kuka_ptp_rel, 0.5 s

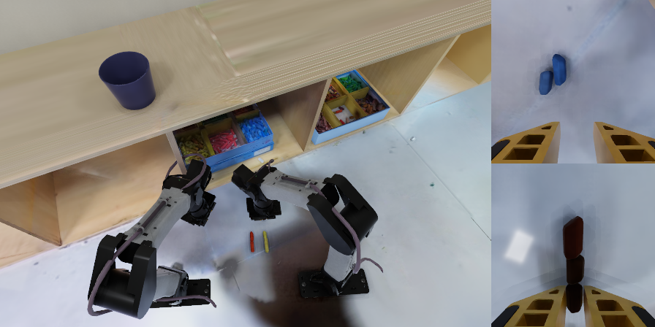R joints 42 102 60 -51 4 41, 218 -47 17, -1 -8 -100, 2 -100 8, 10. L joints -18 78 45 -50 5 -79, 219 142 58, 9 -12 -99, 87 -48 14, 22. Camera -99 31 913, 50 -3 -86, -6 -100 0

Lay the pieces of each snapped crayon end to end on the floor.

R: PTP_REL {A1 0.00, A2 0.00, A3 0.00, A4 0.00, A5 0.11, A6 0.07}
R: GRIP(0.0)
L: PTP_REL {A1 -0.34, A2 0.03, A3 -0.07, A4 0.14, A5 -0.24, A6 -0.21}
L: GRIP(22.8)
